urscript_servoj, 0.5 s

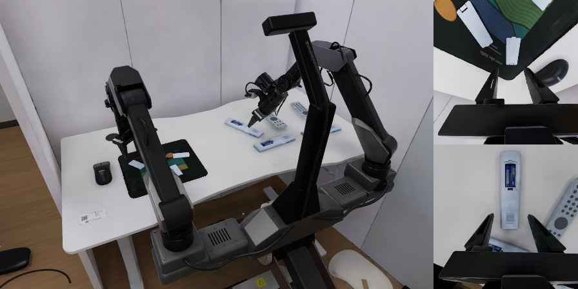R joints 25 124 -71 1 -2 -3, 428 -134 58, 45 23 -86, 45 -89 0, 69. L joints 6 137 -109 55 -1 149, 425 377 52, 1 -1 -100, -61 79 -1, 51. Camera -472 418 694, 75 -31 -59, -39 -92 0
servoj([0.4342, 2.1664, -1.2448, 0.0103, -0.0401, -0.0594]) # right
rq_move(63) # right
servoj([0.1074, 2.3828, -1.8988, 0.9531, -0.0250, 2.5977]) # left
rq_move(115) # left

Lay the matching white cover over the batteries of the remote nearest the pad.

servoj([0.4240, 2.2415, -1.1719, -0.1370, -0.0297, -0.0754]) # right
rq_move(67) # right
servoj([0.1071, 2.3793, -1.7186, 0.7852, -0.0245, 2.5974]) # left
rq_move(116) # left
